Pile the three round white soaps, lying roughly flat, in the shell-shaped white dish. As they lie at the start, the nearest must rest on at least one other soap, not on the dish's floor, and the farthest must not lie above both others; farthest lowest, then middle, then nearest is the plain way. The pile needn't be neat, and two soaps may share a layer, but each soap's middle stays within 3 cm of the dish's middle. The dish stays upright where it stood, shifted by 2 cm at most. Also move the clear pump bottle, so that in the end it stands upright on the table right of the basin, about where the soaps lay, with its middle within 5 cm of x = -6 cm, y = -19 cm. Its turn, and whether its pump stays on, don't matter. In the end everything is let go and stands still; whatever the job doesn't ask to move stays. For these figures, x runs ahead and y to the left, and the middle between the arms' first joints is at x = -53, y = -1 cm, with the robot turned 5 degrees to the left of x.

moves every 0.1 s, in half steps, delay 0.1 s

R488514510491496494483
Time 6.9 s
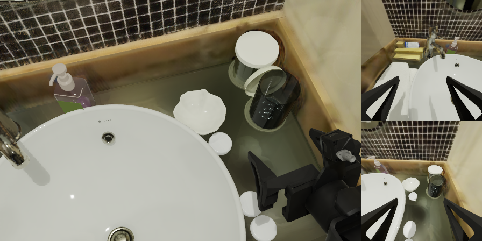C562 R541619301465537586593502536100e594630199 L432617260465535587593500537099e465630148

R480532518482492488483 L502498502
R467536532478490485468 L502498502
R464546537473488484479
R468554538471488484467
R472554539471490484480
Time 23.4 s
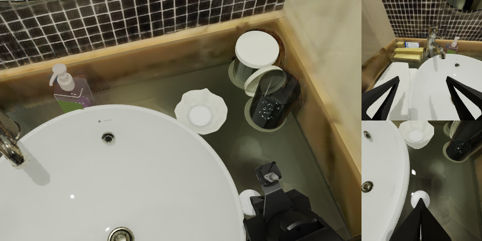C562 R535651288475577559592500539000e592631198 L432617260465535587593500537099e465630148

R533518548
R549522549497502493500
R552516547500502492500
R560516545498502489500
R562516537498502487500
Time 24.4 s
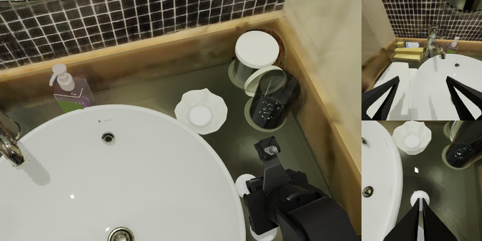C562 R535651295472579554592506539026e590630205 L432617260465535587593500537099e465630148

R535484517508500491539
R535484517508500491528
R537484518508500491512
R537484518508500491500
R535484517508500491500
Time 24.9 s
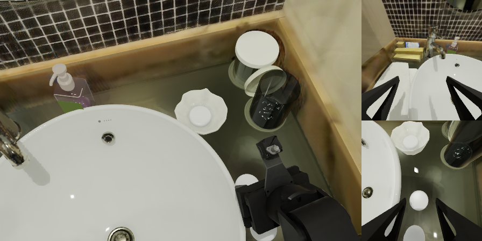C562 R536651296473579554592506538064e591630205 L432617260465535587593500537099e465630148

R535484517508500491500
R531488517506500491500
R520494510503500495500
R507496506
R504496503
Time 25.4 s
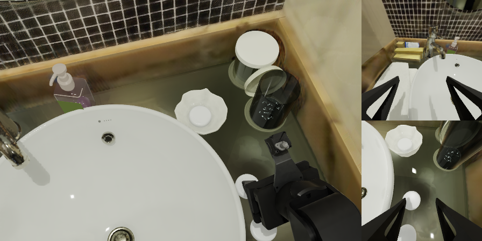C562 R540650297476579557593501538064e594630206 L432617260465535587593500537099e465630148

R504498503
hold
hold
hold
hold
R493492496500500500480
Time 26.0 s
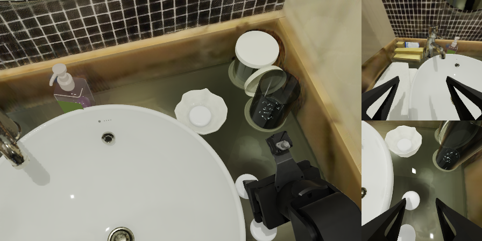C562 R540649298476579557593501538064e594630206 L432617260465535587593500537099e465630148

R487484491500500500481
R482478490502500500471
R476476487502500500483
R470480486500500502476
R466482485499498506487
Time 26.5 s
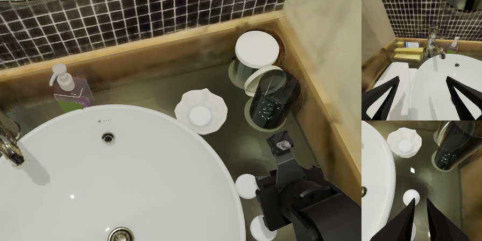C562 R540646296479579557593498538020e594630206 L432617260465535587593500537099e465630148

R466488485499498506486
R466492485499500506495
R470504488499500504493
R472510488499498506500
R472518488497498505500
